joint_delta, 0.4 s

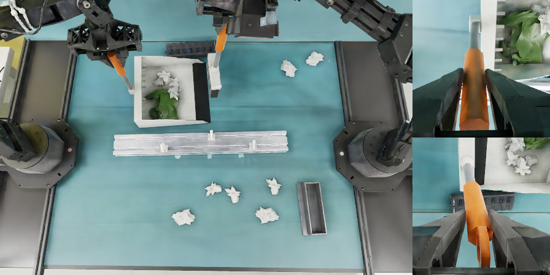R joints -30 19 -32 7 94 -126, 218 -43 289, -2 21 -98, -12 97 21, 19. L joints 37 -7 16 0 81 -57, 191 216 200, -1 1 -100, 8 -100 -1, 18. Camera -167 -14 786, 27 1 -96, 1 -100 -1

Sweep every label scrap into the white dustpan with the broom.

R437395651499471447481 L484531466496506478482
